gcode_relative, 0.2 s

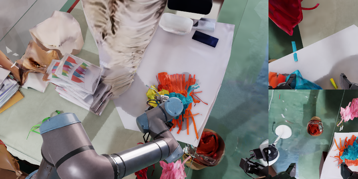R 373 -344 425, 50 -2 -87, 1 100 -1, 88. L 573 31 32, 12 21 -97, 33 91 24, 87. Camera 87 -8 1255, 45 14 -88, 30 -95 0

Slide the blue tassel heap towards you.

T2 G91 G1 X10.4 Y-16.0 Z42.7 A-0.3 B-0.1 C0.0 S48.2
